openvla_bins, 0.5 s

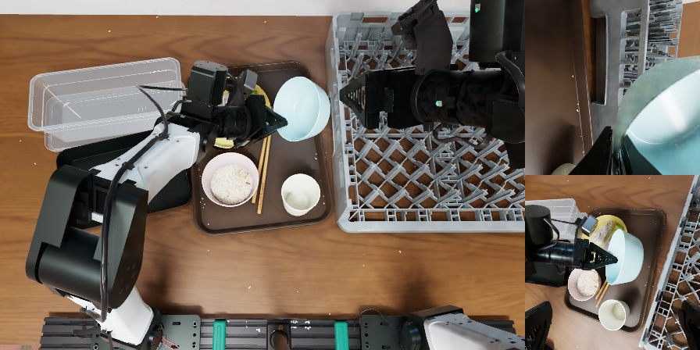R 151 -114 506, -48 -25 84, 87 -22 43, 91. L 37 -104 733, 84 -7 54, 50 -31 -81, 4. Camera 786, 0 -32 -95

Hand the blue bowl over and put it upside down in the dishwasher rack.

121 124 139 126 128 128 255 134 123 123 129 154 109 0
